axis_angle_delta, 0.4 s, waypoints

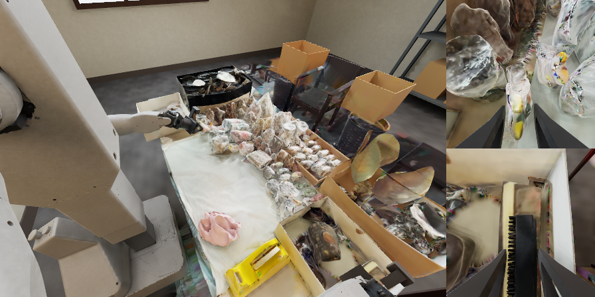R 688 -616 87, 54 2 -84, 3 -100 0, 38. L 491 269 67, 74 19 -64, 25 -97 1, 34. Camera 298 -517 721, 28 64 -72, 92 -40 0

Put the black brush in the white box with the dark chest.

right position: 0.0 0.7 -0.4; rotation: 0.37 0.59 0.72 0.1; gripper: 4.9
left position: 0.2 0.0 0.2; rotation: -0.30 -0.95 0.00 0.4; gripper: 1.5
